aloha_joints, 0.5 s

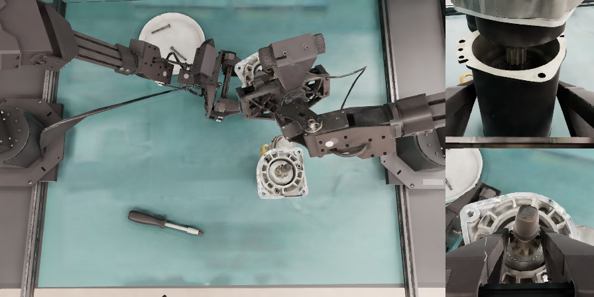R joints 9 2 20 -54 71 102, 98 -80 211, 75 22 -62, 29 -96 2, 24. L joints 22 33 27 39 -57 -18, 105 -70 76, -17 -98 -14, -99 17 0, 62. Camera -164 13 799, 19 -2 -98, 1 -100 2
[0.392, 0.571, 0.470, 0.686, -0.991, -0.318, 0.89, 0.160, 0.034, 0.344, -0.948, 1.238, 1.783, 0.34]

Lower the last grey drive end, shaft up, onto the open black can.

[0.392, 0.571, 0.469, 0.686, -0.991, -0.318, 0.29, 0.153, 0.031, 0.340, -0.961, 1.229, 1.780, 0.00]
